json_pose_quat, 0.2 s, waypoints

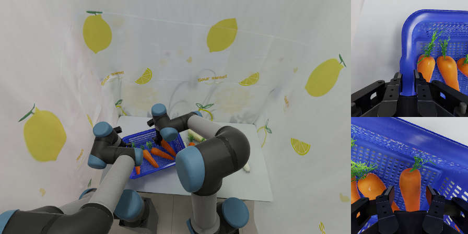R 390 118 60, -10 -7 -99, 69 -72 -2, 53. L 278 331 100, 5 -12 -99, 40 -91 14, 17. Camera -132 32 1089, 57 2 -82, 7 -100 2
{"right": {"position": [0.390, 0.118, 0.060], "rotation": [0.014, 0.926, 0.372, -0.059], "gripper": 0.053}, "left": {"position": [0.278, 0.331, 0.100], "rotation": [0.066, 0.977, 0.204, 0.013], "gripper": 0.017}}

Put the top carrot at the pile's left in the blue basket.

{"right": {"position": [0.393, 0.121, 0.080], "rotation": [0.015, 0.927, 0.371, -0.057]}, "left": {"position": [0.278, 0.331, 0.101], "rotation": [0.067, 0.976, 0.206, 0.014], "gripper": 0.000}}
